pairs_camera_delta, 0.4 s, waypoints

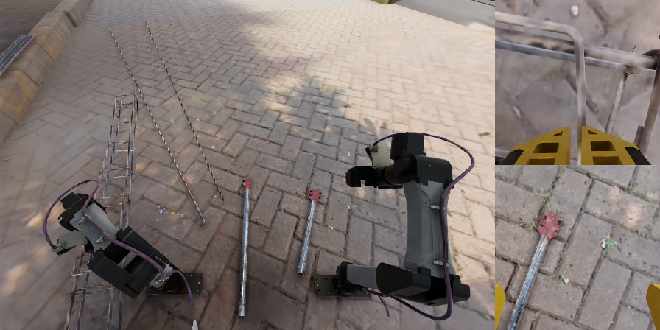R 403 48 669, 3 15 99, 100 0 -3, 93. L -517 286 680, -38 73 57, -49 -68 55, 3. Camera 853, 0 -63 -78

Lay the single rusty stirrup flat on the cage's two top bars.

R: position x=+0 y=+0 z=+0 | L: position x=-4 y=+2 z=-2 rotation rx=-0.6 ry=+0.2 rz=+0.9 grip=-3
